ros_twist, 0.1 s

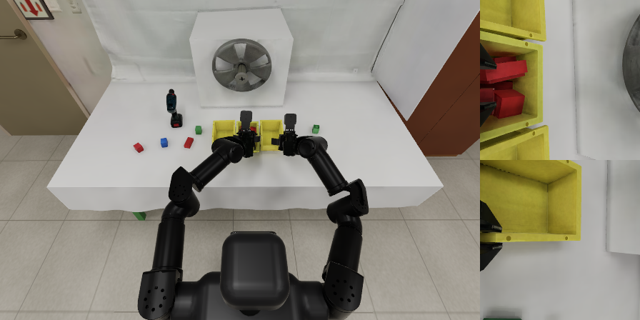R 714 -201 69, 77 -3 -64, -4 -100 0, 10. L 750 -20 81, 86 -3 -51, -3 -100 1, 35. Camera -94 18 923, 62 0 -78, -1 -100 -1

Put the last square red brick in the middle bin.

right_twist: {linear: {x: 0.000, y: 0.000, z: 0.000}, angular: {x: 0.00, y: 0.00, z: 0.00}}
right_gripper: {position: 0.000}
left_twist: {linear: {x: 0.005, y: 0.003, z: 0.006}, angular: {x: 0.00, y: 0.00, z: 0.00}}
left_gripper: {position: 0.034}
